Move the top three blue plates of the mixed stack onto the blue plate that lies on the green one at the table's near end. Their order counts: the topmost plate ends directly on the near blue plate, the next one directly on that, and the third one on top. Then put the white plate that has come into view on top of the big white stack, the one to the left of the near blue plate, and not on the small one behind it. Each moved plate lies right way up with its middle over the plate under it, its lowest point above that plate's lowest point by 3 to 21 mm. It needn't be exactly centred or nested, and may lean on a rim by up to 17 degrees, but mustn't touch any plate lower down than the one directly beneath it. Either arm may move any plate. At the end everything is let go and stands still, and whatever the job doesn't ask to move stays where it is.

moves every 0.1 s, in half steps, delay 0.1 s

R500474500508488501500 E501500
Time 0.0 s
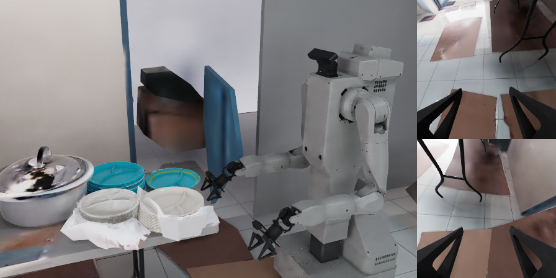C520 R493763771425563482464483592089e636729819 L547763635430562464465514593089e684730697 E500536

R499446502516476502500 L502506505
R494412510522468504493 L502506505
R487396527526472506493 L500504504
R486384520526470506493 L500504504
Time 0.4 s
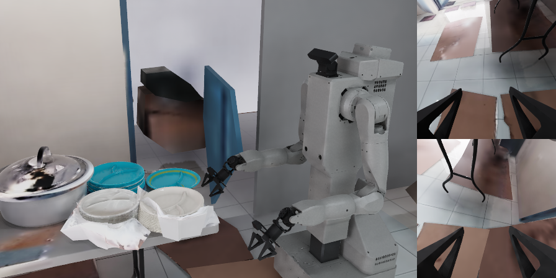C520 R495753770428565476450475583084e632727829 L547763635430562464465514593089e684730698 E500536

R486378509526466506500 L500504504
R485378511526466506494e402438611 L501504503
R481370514528464505500e404438595
R476360516530464506494e416460544
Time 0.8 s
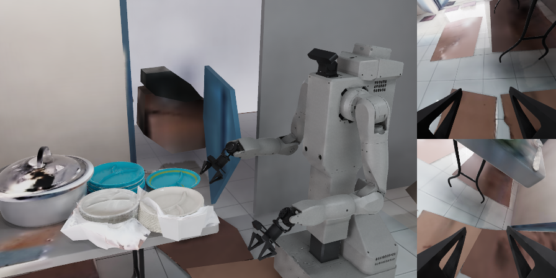C520 R494735770433568470434464567076e619720845 L547763635430562464465514593089e684730698 E500536

R471358514527466509500e415460530
R471366508523468507494e402440547
R470376505524468505500
R453376520525470508494e385402566
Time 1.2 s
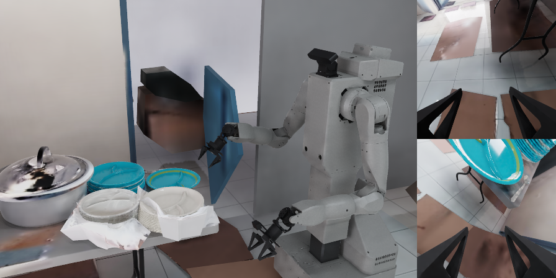C520 R492713770439571465422454543069e604712853 L547763635430562464465514593089e684730698 E500536

R446374522527468509500e386398554
R432378520527468509494e388398537
R421384520525468508500e392400522
R415408520524470505494e403412505
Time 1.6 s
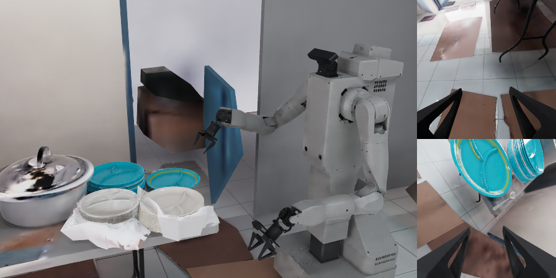C520 R485695771444574464417447519061e586697861 L547763635430562464465514593089e684730698 E500536

R406422520524470505500e412422493
R408434521521474506500e422432486
R401450521519476506500e427440477
R399460520519476506500e432446471
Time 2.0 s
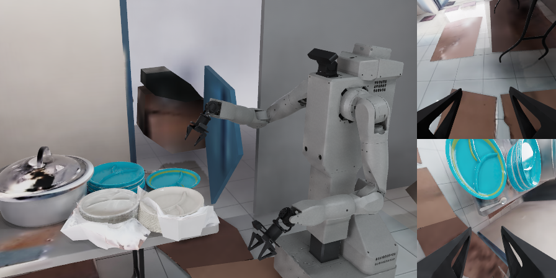C520 R473686772449578463417444498056e573686860 L547763635430562464465514593089e684730698 E500536

R405470518518478503500e440454467
R409478513516480502493e445458461
R411480507514480503493
R423482504512482503500
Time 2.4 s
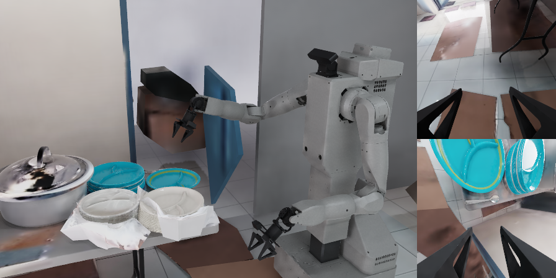C520 R454684774454582466421444475049e561677853 L547763635430562464465514593089e684730698 E500536

R426486501512484503500
R424494496512482503500
R429494493512482503500
R457490496506492500500
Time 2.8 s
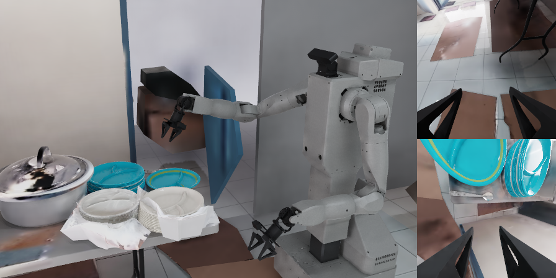C520 R442684774457584467425446461049e554673845 L547763635430562464465514593089e684730698 E500536

R465492497506492500492
R465498495508486501492
R464508499510488502500
R470500494508490501500
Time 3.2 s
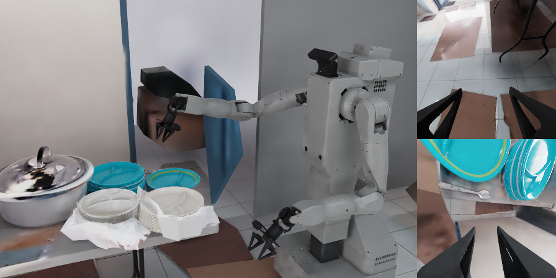C520 R434686773460586469430449450041e549668837 L547763635430562464465514593089e684730698 E500536

R478496496504494501500
R487498501
R494506504
R497514507
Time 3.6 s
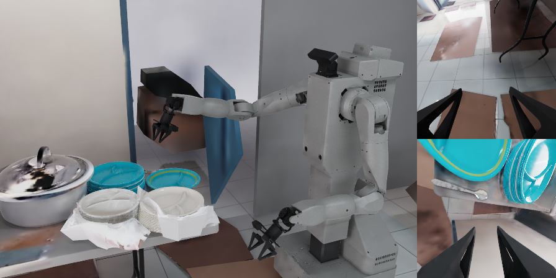C520 R432685770460586468432449447041e547667834 L547763635430562464465514593089e684730698 E500536

R499518508
R499518508
R497514507
R497506507
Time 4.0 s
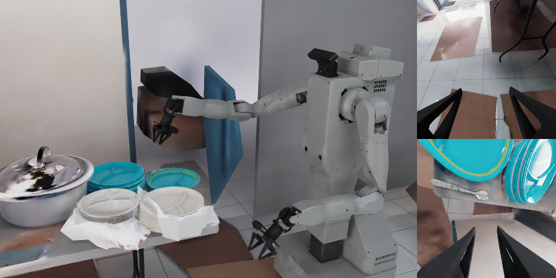C520 R432687770460586468432449447041e548668834 L547763635430562464465514593089e684730698 E500536

R497502507
R497500507
R497500507
R497500507
R498500506
R499500504
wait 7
B505499506
B510498511
B514498515
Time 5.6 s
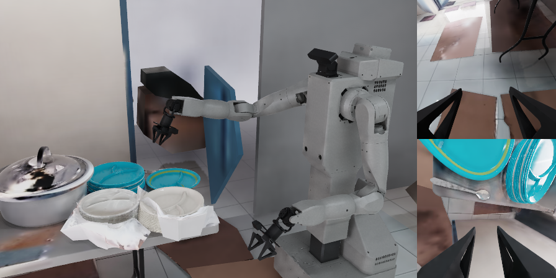C520 R431688770460586469432449447041e547668833 L548763634430562464465514592089e684730697 E500536

B518497517
R502500496 B519497517
B519496517
B519496517
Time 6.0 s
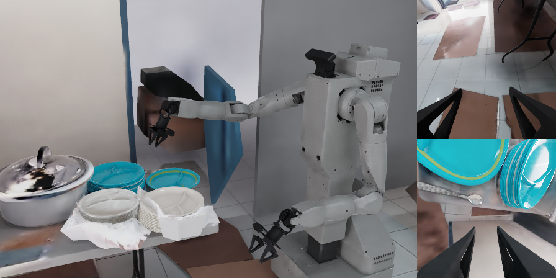C520 R427688762461586468434449445041e541668829 L548763629432562461461514591089e683730697 E500536

B519496517
B519496517
B519496517
B519496517
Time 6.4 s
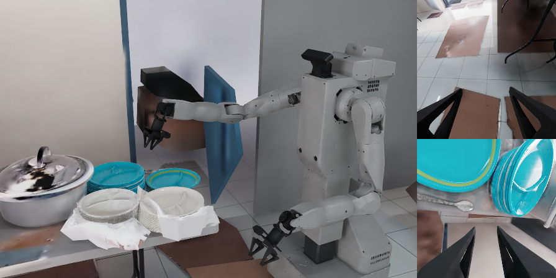C520 R422688752462586466436449442041e533668823 L548763624433562459458514590089e680730697 E500536

B519496517
B519496517
B519496517
B519496517
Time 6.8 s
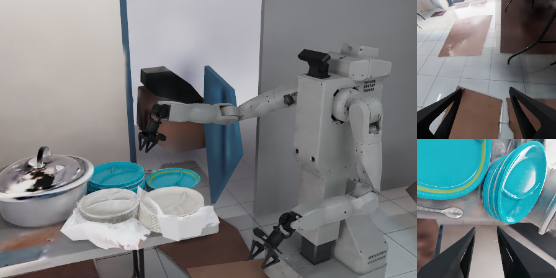C520 R418688742463586465438449440041e526668818 L548763619435562456455514588089e677730697 E500536

B519496517
B519496517
B518496517
B514497512
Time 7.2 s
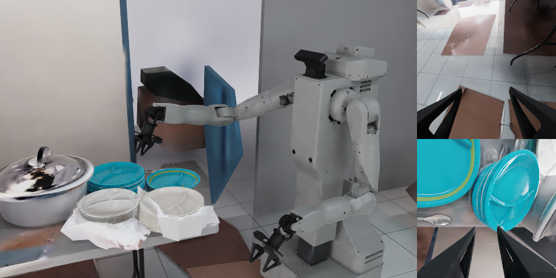C520 R413688732465586463441449438041e519668812 L548763614436562454452514586089e675730696 E500536

B509498507
hold
hold
hold
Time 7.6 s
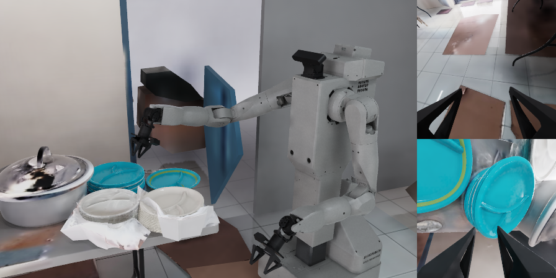C520 R412688726466586463442449436041e516668808 L549763611437562453450514585089e673730696 E500536

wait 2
R502520501
R505538503
R509554505
R510558506
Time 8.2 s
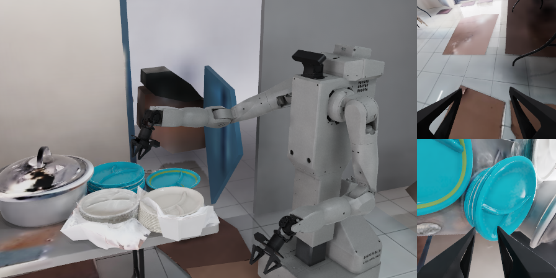C520 R412692726465586462442449437041e516669808 L549763611437562453450514585089e673730696 E500536

R506548506
R501540505
R505522510502500501494
R513506517503500499494
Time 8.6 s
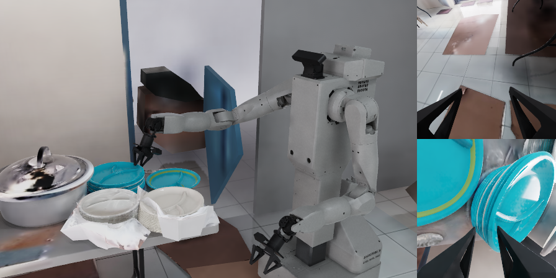C520 R414701727466586462442449436040e518673810 L549763611437562453450514585089e673730696 E500536

R509494515502500501483
R503490511500500500486
R496492502500500500480
R493492493501500498487
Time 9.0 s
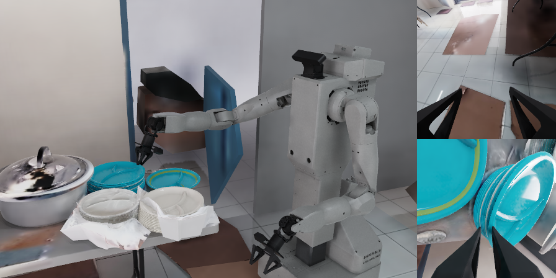C520 R415700728465586462443449436017e519673812 L549763611437562453450514585089e673730696 E500536

R492494498501500498486
R493500503501500498494
R495494504498500503500
R493486507494500506500
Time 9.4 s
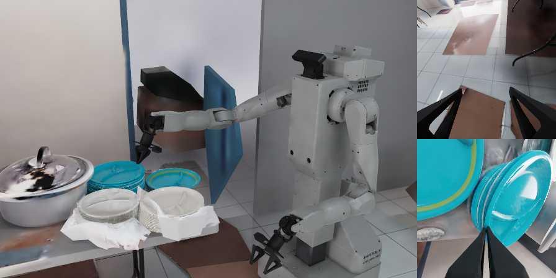C520 R413698728465586462443449436004e518672812 L549763611437562453450514585089e673730696 E500536

R500482512484500514500
R504474516476502523496
R511476528473502525497
R519484530475500522497
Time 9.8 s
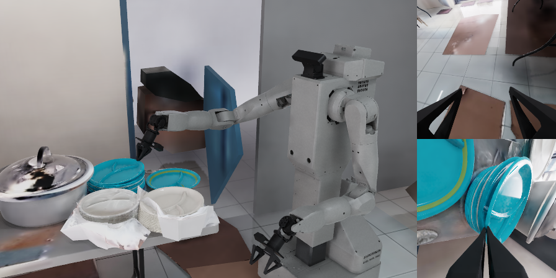C520 R413694728456576452450435443003e522675819 L549763611437562453450514585089e673730696 E500536

R524482533475500522497
R527482533474500524498
R543484526479500520498
R536496517489502510498
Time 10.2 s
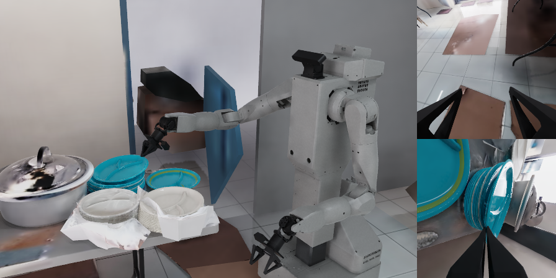C520 R418691734445558440461419457002e530680834 L549763611437562453450514585089e673730696 E500536

R547498508491500511498
R530488504492500509498
R522486499494498506498
R533496508496500502498
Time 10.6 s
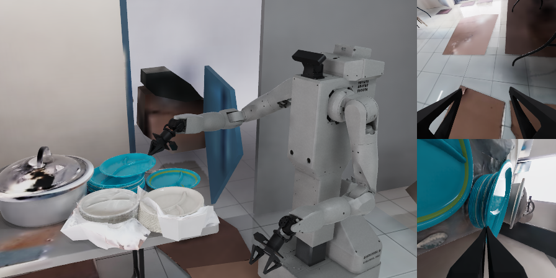C520 R426691736442552437466414461002e536682844 L548763611437562453450514585089e673730696 E500536

R555482510493502508498
R569480509492500509498
R573500514
R573502514
